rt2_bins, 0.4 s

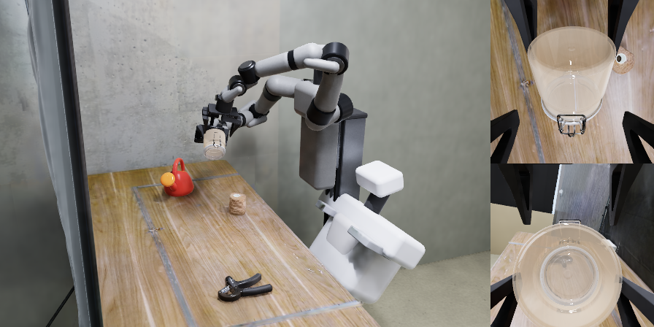R 418 -6 294, 17 98 6, 97 -18 19, 79. L 421 55 340, 14 -28 -95, -96 19 -20, 88. Camera 942 1686 845, -34 -88 -34, -93 36 0

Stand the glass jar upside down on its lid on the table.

0 128 128 128 128 128 128 146 131 123 109 129 130 129 0
